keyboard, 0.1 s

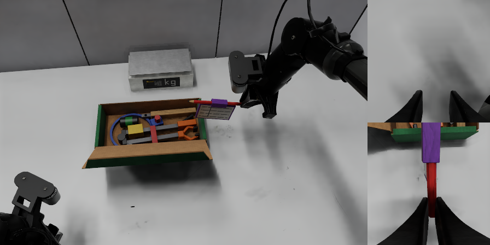R 140 536 404, -32 94 9, -4 -11 99, 7. L -258 604 133, 10 97 20, 91 -1 -42, 24. Camera 677, 0 84 55, 100 0 0

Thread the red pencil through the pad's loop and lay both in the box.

R> a14 s4 x7
